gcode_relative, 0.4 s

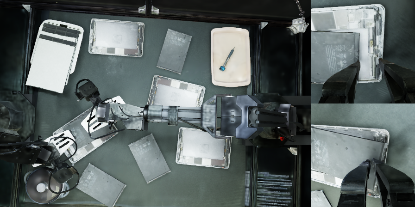R 11 140 26, -3 33 -94, 60 -75 -28, 2. L -80 272 20, -1 -3 -100, -55 83 -2, 29. Camera 6 -12 840, 7 -6 -100, 0 -100 6

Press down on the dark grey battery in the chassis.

T1 G91 G1 X1.9 Y-6.9 Z-12.0 A-1.8 B-0.2 C-0.8 S2.9
T2 G91 G1 X0.7 Y-0.1 Z9.7 A0.5 B-0.1 C0.0 S17.4
